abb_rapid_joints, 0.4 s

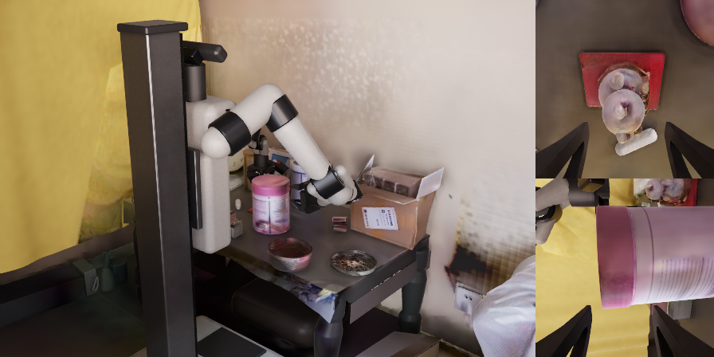R joints -24 27 -38 -72 93 56 -33, 442 23 163, 9 99 -13, 0 -13 -99, 48. L joints -50 23 -53 -47 -18 19 -64, 552 260 96, 1 0 -100, -99 -17 -1, 61. Camera -1063 -1122 905, 72 60 -34, 64 -77 0
T_ROB_R: MoveAbsJ [-24.5,27.2,-38.0,-72.0,93.2,55.8,-32.7], vmax, fine, tool0;
T_ROB_R: g_MoveTo 47.8;
T_ROB_L: MoveAbsJ [-49.7,22.6,-52.9,-46.6,-17.8,19.4,-63.7], vmax, fine, tool0;
T_ROB_L: g_MoveTo 60.9;

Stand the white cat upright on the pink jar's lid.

T_ROB_R: g_MoveTo 47.6;
T_ROB_L: MoveAbsJ [-46.0,15.9,-43.6,-36.9,-28.0,14.2,-62.6], vmax, fine, tool0;
T_ROB_L: g_MoveTo 58.8;
